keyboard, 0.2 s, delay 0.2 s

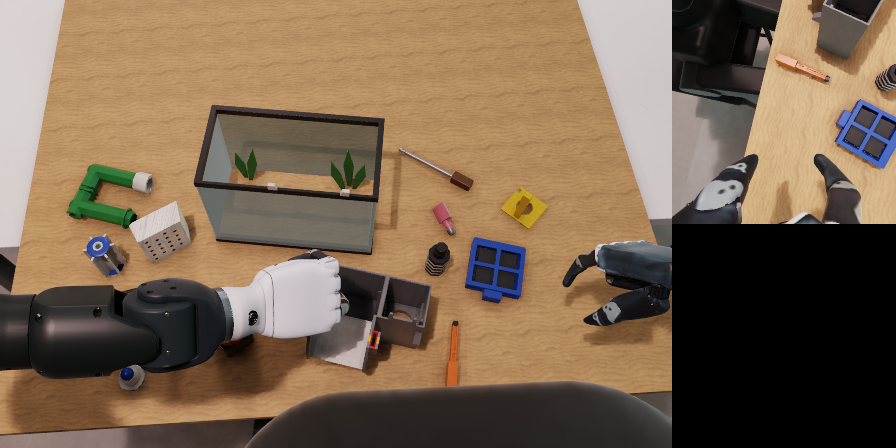R 290 710 256, -35 91 -21, -29 11 95, 43, tips 11 89 175, 12 147 182, -3 97 122, -22 100 124, -41 101 123. L -19 713 268, 12 82 55, 99 -10 -8, 28, tips -10 95 175, -10 142 186, 4 98 123, 23 100 124, 41 103 123. Camera 886, 0 89 45, 100 0 0

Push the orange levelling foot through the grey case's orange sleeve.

R> f1 w1 z6 L> d12 f7 w2 e1 j1 x3
